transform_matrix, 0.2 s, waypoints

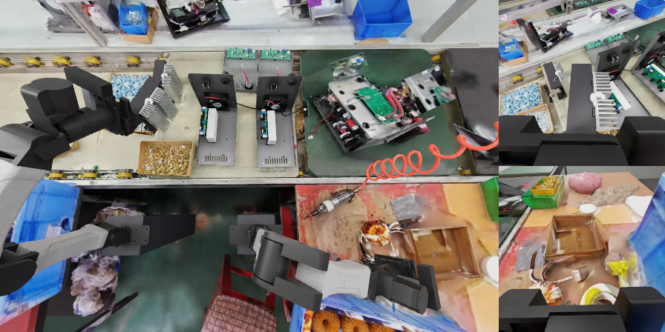R -89 -667 163, 1 -83 -55, -100 0 -1, 37. L 352 108 323, 70 -34 -63, -46 -89 -3, 36. Camera 82 -227 853, 23 0 -97, -1 -100 0
right matrix: -0.009 -1.000 0.009 -0.089 -0.550 -0.002 -0.835 -0.667 0.835 -0.012 -0.550 0.163; gripper: 0.037
left matrix: 0.555 -0.456 0.696 0.352 -0.307 -0.890 -0.338 0.108 0.773 -0.027 -0.633 0.323; gripper: 0.036

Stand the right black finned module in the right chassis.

right matrix: -0.009 -1.000 0.009 -0.089 -0.551 -0.003 -0.835 -0.666 0.835 -0.012 -0.551 0.162
left matrix: 0.537 -0.604 0.590 0.316 -0.417 -0.797 -0.437 0.107 0.734 -0.011 -0.679 0.321; gripper: 0.000
